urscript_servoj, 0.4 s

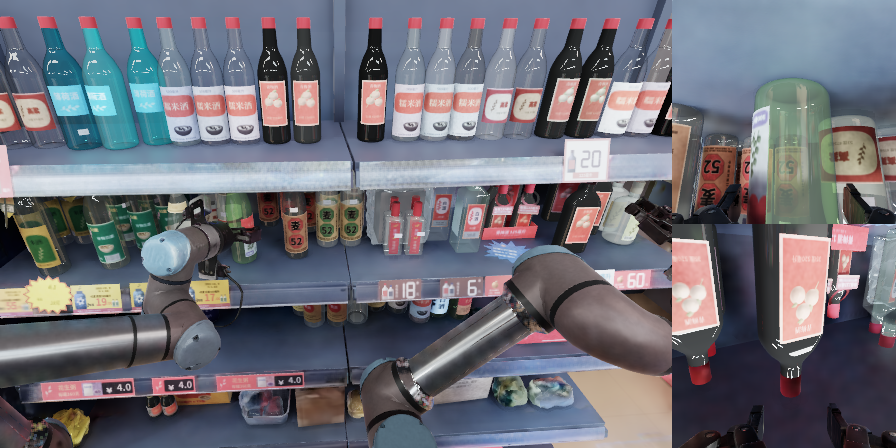R joints -7 -44 62 -161 37 -30, 275 -946 178, 84 38 37, -41 91 0, 54. L joints 29 -100 124 -181 -55 -13, 504 -21 88, 87 -38 -32, 41 91 1, 81. Camera -360 -105 538, 87 -17 -46, -19 -98 0
servoj([-0.1142, -0.7747, 1.0875, -2.8106, 0.6455, -0.5301]) # right
rq_move(97) # right
servoj([0.5002, -1.7380, 2.1671, -3.1573, -0.9584, -0.2271]) # left
rq_move(19) # left

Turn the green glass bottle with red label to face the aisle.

rq_move(99) # right
servoj([0.3001, -1.6853, 1.9950, -2.4207, -0.3544, -1.0093]) # left
rq_move(17) # left
